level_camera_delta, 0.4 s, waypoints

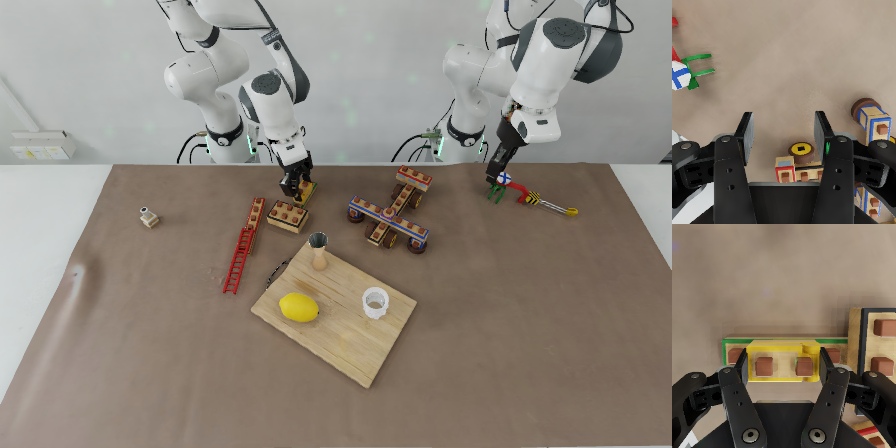R -90 859 746, 19 98 -8, -39 0 -92, 63. L 385 677 647, 0 100 0, -63 0 -78, 49. Camera 897, 0 81 59, 100 -1 0

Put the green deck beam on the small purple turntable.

R500456500500500500460 L500501500500500500501
